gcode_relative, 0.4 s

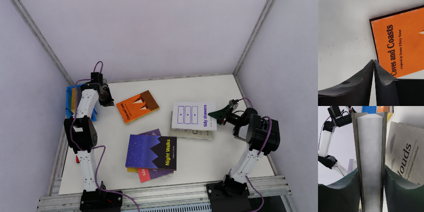R 371 -290 115, 62 78 -5, 11 -15 -98, 29. L 512 270 89, 41 -11 -91, 20 -96 21, 0. Camera -101 14 976, 54 -2 -84, -7 -100 -2

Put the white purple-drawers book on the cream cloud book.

T1 G91 G1 X-0.3 Y-0.8 Z0.4 A0.0 B0.2 C0.0 S0.0
